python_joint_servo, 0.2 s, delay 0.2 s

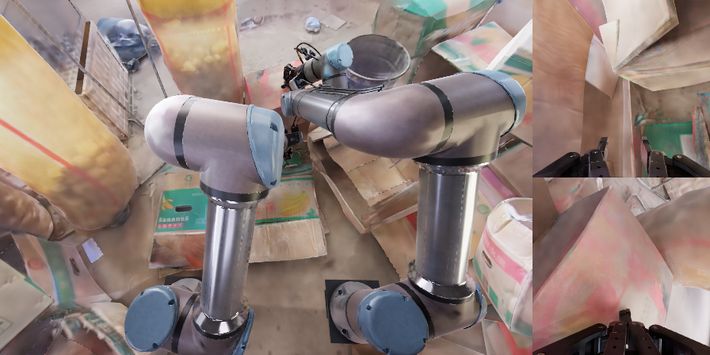R joints -74 -136 -83 -14 111 65, 819 -52 278, 45 50 -74, 49 55 67, 0. L joints -103 -136 -114 18 79 -114, 622 -77 142, 54 -31 -78, -84 -23 -49, 44. Camera 75 0 941, 43 2 -90, 2 -100 -2
right.servo_j([-1.292, -2.367, -1.443, -0.246, 1.944, 1.143])
right.gripper.move(0.000)
left.servo_j([-1.790, -2.372, -1.990, 0.306, 1.372, -1.989])
left.gripper.move(0.044)

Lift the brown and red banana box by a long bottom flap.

right.servo_j([-1.293, -2.368, -1.445, -0.251, 1.941, 1.144])
left.servo_j([-1.799, -2.432, -1.930, 0.307, 1.377, -1.997])
